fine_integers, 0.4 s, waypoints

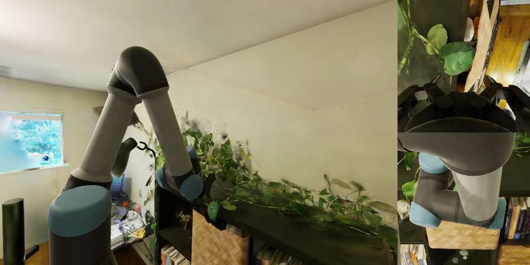R 495 48 27, 40 -3 -91, -90 -18 -39, 85. Camera -78 -440 413, 73 69 -5, 69 -72 3
49528,4837,2744,-21895,18355,-4930,8499

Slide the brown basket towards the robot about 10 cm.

46837,8495,-1852,-19214,19317,-5180,8500
